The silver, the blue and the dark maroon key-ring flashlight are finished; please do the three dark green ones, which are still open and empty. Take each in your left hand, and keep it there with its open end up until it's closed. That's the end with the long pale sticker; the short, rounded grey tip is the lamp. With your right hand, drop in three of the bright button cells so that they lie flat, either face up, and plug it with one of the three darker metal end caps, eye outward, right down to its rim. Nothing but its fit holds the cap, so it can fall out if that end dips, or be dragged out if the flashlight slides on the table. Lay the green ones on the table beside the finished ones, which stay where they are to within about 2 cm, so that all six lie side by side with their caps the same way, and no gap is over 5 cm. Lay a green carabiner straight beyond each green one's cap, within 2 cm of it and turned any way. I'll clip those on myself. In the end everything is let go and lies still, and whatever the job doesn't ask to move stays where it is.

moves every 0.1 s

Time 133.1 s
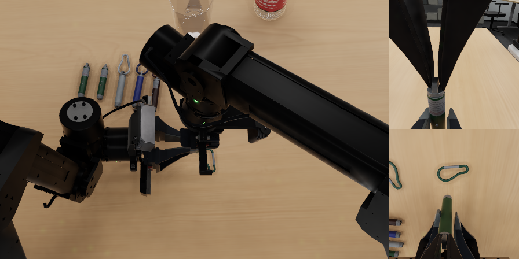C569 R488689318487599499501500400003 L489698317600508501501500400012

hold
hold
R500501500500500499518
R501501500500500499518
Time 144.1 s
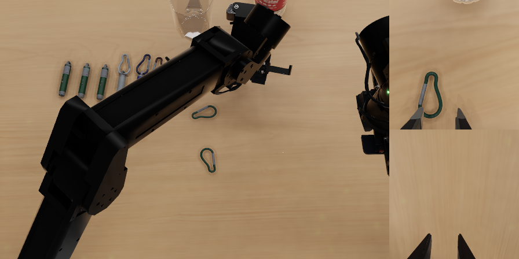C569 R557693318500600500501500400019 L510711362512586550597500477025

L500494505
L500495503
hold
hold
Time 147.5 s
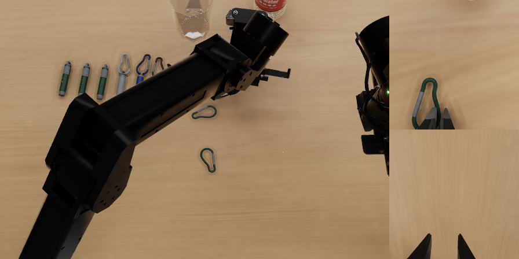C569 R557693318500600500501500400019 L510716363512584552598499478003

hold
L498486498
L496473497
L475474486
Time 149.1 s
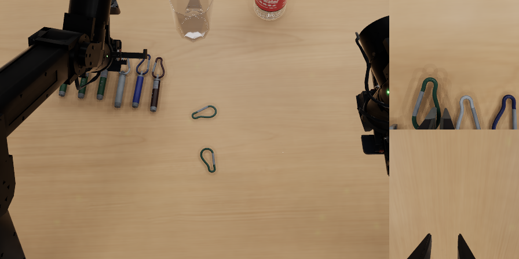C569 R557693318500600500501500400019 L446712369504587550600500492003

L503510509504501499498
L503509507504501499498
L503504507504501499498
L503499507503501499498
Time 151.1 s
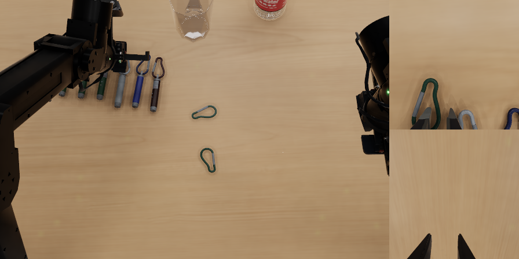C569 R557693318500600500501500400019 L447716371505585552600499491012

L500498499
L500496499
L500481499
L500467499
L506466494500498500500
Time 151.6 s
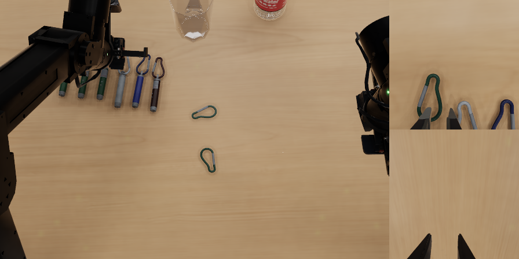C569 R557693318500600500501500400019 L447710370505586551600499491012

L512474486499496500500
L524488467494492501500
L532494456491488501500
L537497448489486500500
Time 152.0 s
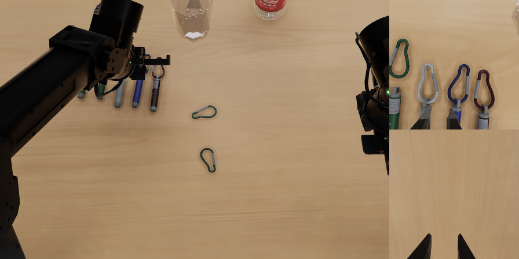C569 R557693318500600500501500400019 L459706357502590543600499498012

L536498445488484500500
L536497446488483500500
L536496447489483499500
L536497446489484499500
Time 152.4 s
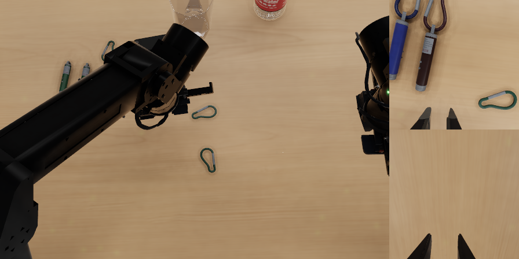C569 R557693318500600500501500400019 L475705336497596527599499515012

L536499445488484499500
L531504453489485498500
L527508460491487498500
L515510477495491499500
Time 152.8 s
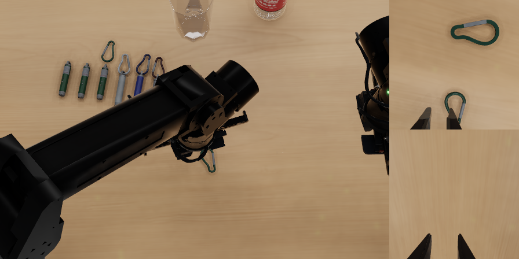C569 R557693318500600500501500400019 L488708319496599514596500528012

L506509490498494500500
L500504499500496500500
L499502501
hold
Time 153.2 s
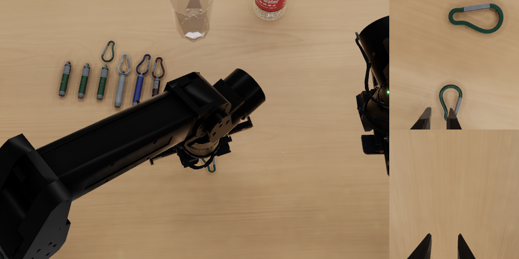C569 R557693318500600500501500400019 L490709317496599512595500532012

hold
hold
hold
hold
hold
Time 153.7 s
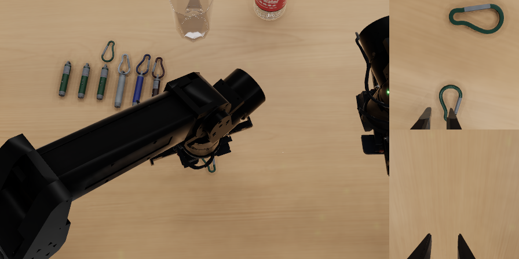C569 R557693318500600500501500400019 L490709317496599512595499532012

hold
hold
L499502500
L499506499
L500513499
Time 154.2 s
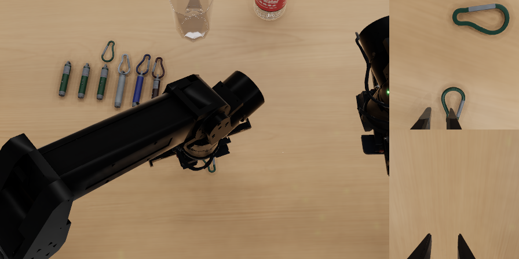C569 R557693318500600500501500400019 L489711317496599512595500533012

L501517500
L502515501
L502511501
L502505501
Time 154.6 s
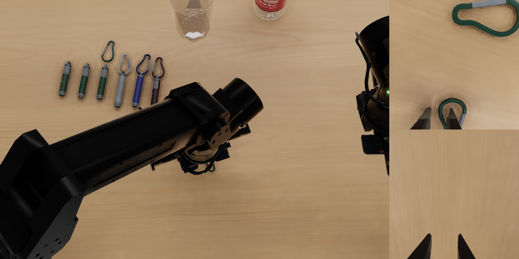C569 R557693318500600500501500400019 L489716317496599512595500533012

L501502501
hold
hold
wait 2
L501501500501501501488
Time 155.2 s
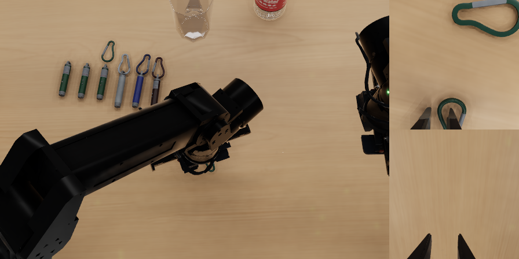C569 R557693318500600500501500400019 L489716317496599513595499533008

L501501500501501501488
L498501500
L498501500
L498501499
hold
L498500499
L498488499
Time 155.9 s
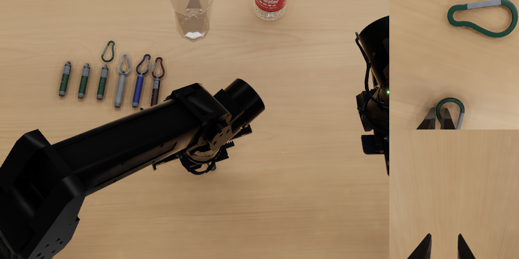C569 R557693318500600500501500400019 L489716317495599513595500532004

L499476500
L493474509500501499497
L487477518500503497497
L473486533500506498497
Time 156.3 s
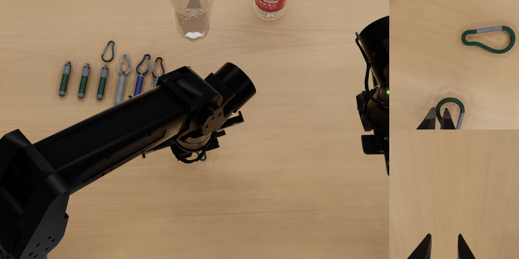C569 R557693318500600500501500400019 L484710322493599513595502531004

L466491542500510498497
L462493548501512498497
L463493551501513497497
L463495551501513497497
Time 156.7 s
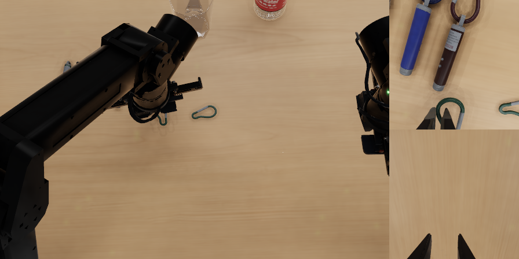C569 R557693318500600500501500400019 L466709340495599513598503520004

L462495550501513497497
L462494550501513497497
L462494550500514498497
L462495550500514498497
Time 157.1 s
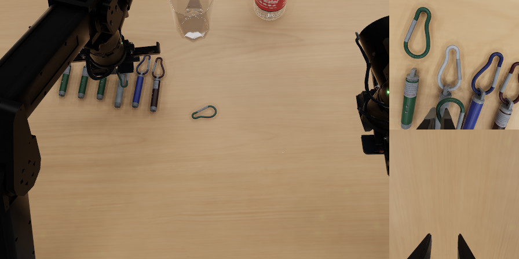C569 R557693318500600500501500400019 L449709359497599513600502507004

L462495548500514498497
L466494543501512498497
L469494539501511498497
L483500525500508497497
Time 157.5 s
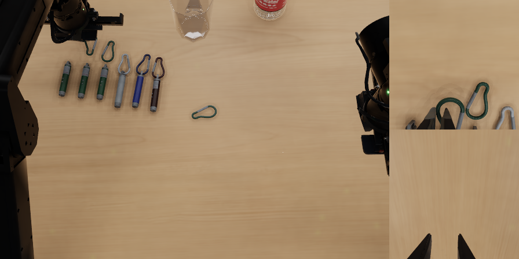C569 R557693318500600500501500400019 L433710376498599514600503496004

L494506512500506497497
L503510505500504497497
L506510505502502497497
L506508505503501497497
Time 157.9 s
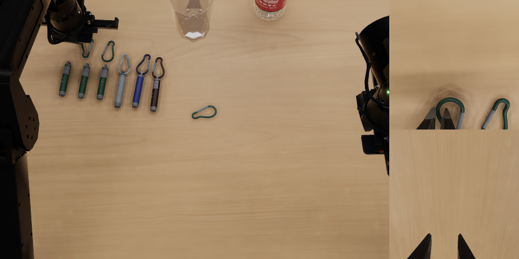C569 R557693318500600500501500400019 L431715376498599511600502493004

L505504505503501497497
L505498505503501497497
L505498504502501497497
L506498503502501497497
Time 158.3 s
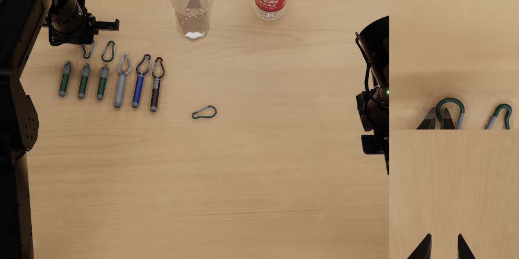C569 R557693318500600500501500400019 L431716377499599512600502492004

L506498503502501497497
L506498503502501497497
L505498503502501497497
L504498502
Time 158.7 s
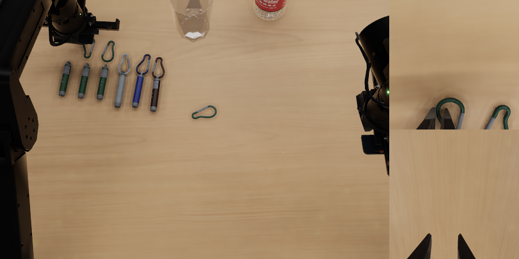C569 R557693318500600500501500400019 L432716377499599513600502492004

L504498502
L503498501
L501498501
hold
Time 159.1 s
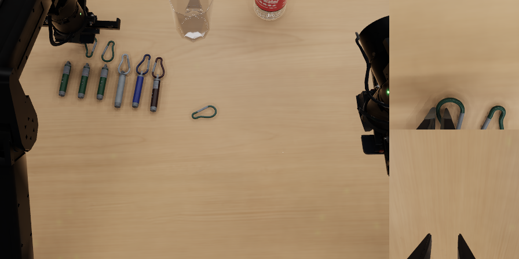C569 R557693318500600500501500400019 L433716378502599514600499492004

hold
hold
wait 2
L499499500500500501514
L499499500500500501508
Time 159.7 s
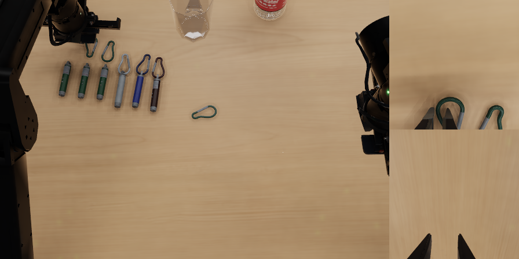C569 R557693318500600500501500400019 L433716378502599514600499492009

hold
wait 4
L500499500
L500498500
L500485499
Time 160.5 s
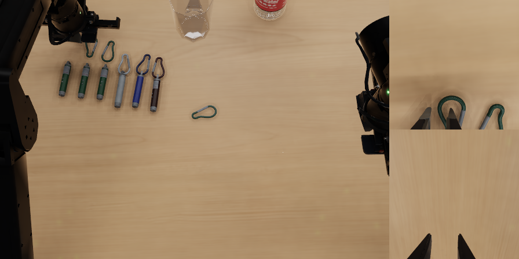C569 R557693318500600500501500400019 L432715378501599514600500492012

L500474499
L504473493499497500500
L508477486498494500500
L521488468497486499500
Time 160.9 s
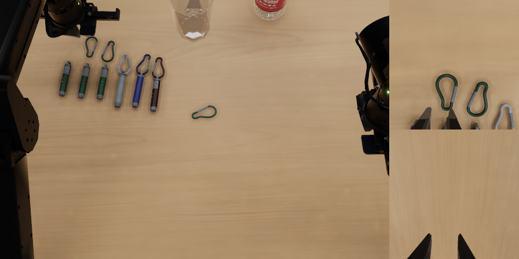C569 R557693318500600500501500400019 L435707374500599512600500496012

L530494454498478499500
L540498448498472498500
L544498449499469498500
L547499455498466498500
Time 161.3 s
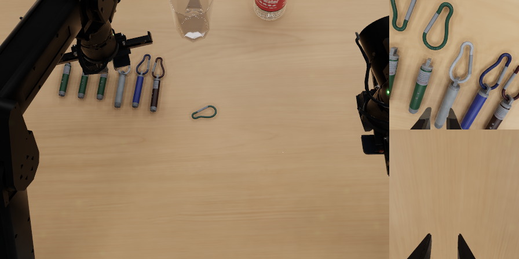C569 R557693318500600500501500400019 L451705354498600507596500527012

L549499461498465498500
L553500469497465498500
L555499474497465498500
L559500483497466497500
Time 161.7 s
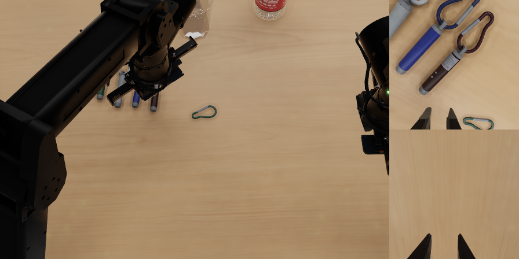C569 R557693318500600500501500400019 L474704344498600505578499562012

L561503488495466497500
L551508492495470497500
L540512492496475498500
L521512495497483500500
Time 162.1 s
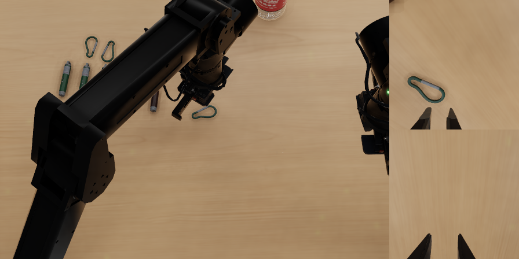C569 R557693318500600500501500400019 L494707342500600502555498583012

L509511497498490500500
L501507498498495500500
L500504499
L499503499
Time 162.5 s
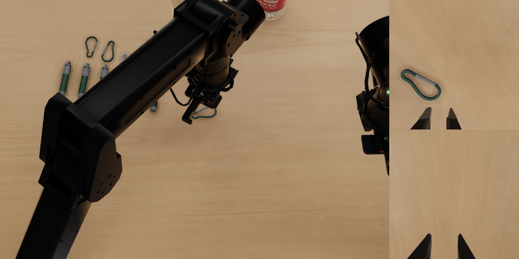C569 R557693318500600500501500400019 L495708342500600501550499586012

L499503499
L499503499
L499503499
L499502499
hold
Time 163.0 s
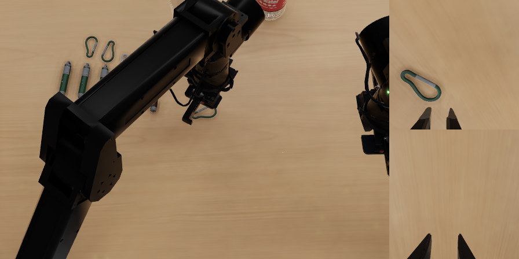C569 R557693318500600500501500400019 L495709342501600500550500587012

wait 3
L500504499
L500507498
L501513498
L502516500
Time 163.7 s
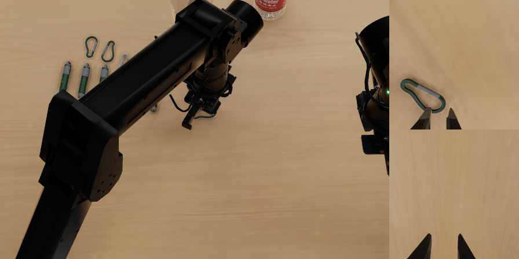C569 R557693318500600500501500400019 L495714341500600499549501587012

L502512502
L502508502
L501504501
hold
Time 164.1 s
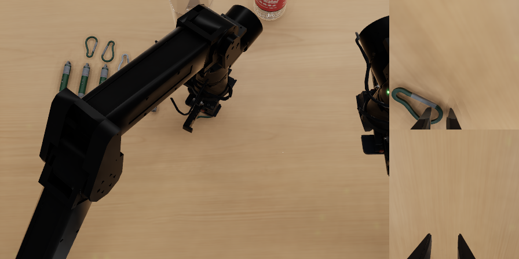C569 R557693318500600500501500400019 L495716341500600500549500587011

hold
hold
hold
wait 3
L501501500500501500488
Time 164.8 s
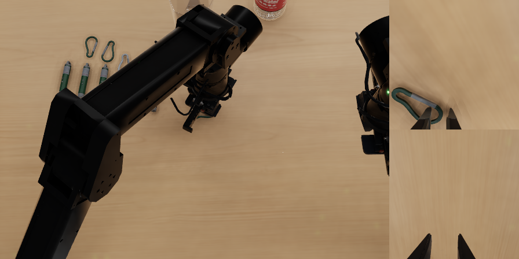C569 R557693318500600500501500400019 L495716341501600500549499587008

L501501500500501500488
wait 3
L499500499
hold
L498487499
L498474499
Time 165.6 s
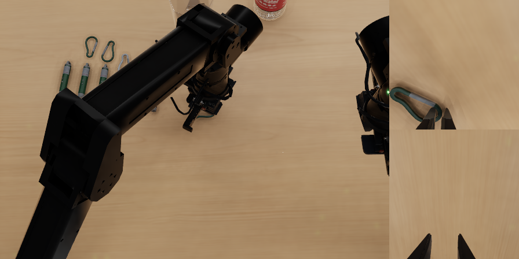C569 R557693318500600500501500400019 L495715341500600499550501587004

L485473503501511501496
L473479507502521500496
L451486514502536500496
L439489519503547499496
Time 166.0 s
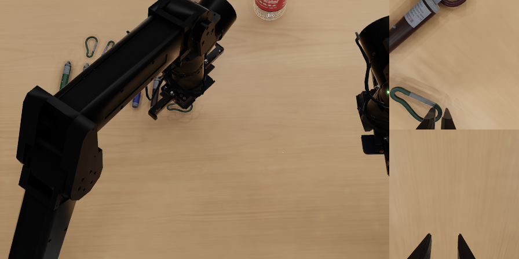C569 R557693318500600500501500400019 L481711342498600496574504567004

L436491525504554499496
L438491528504558498496
L440491532504559499496
L441491535504559499496
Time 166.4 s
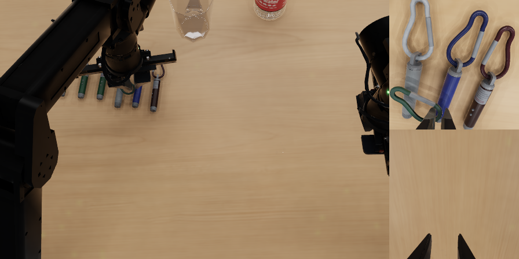C569 R557693318500600500501500400019 L455710351499600497600501505004

L443490541504559499496
L444493543502559500496
L449495540501555501496
L454494537501551501496
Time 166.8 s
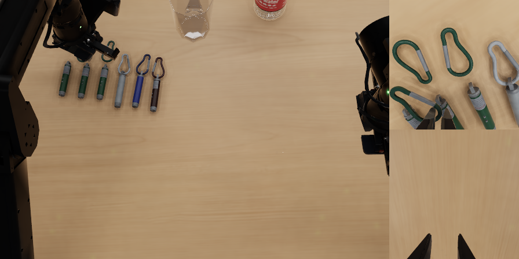C569 R557693318500600500501500400019 L433710367500600499581500441004

L470498525501536500496
L484503513501523500496
L496508506501512500496
L501511506503505499496
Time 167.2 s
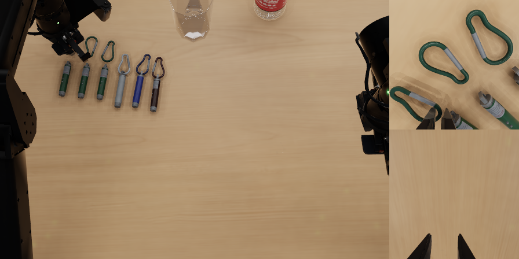C569 R557693318500600500501500400019 L426714370499600497562498422004

L501509505503501499496
L502504506504500499496
L502499507504500499496
L502498507503500499496
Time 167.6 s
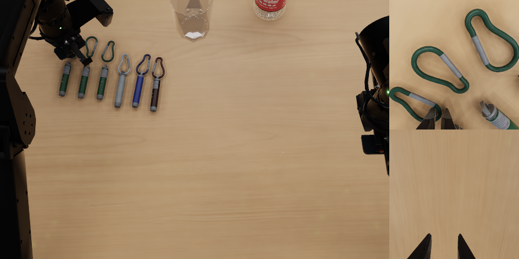C569 R557693318500600500501500400019 L426716370499600497562498421004

L502498507503500499496
L502498506503500499496
L502498505503500499496
L502498506503500499496
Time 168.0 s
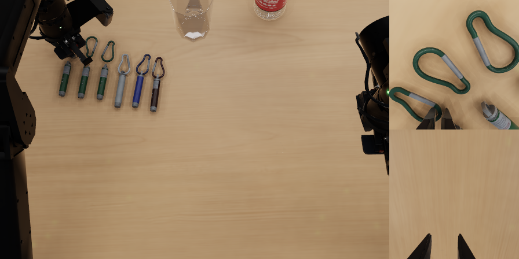C569 R557693318500600500501500400019 L426716371500600498562499421004

L502499505
L501499503
L501499502
L501499502
L501499501
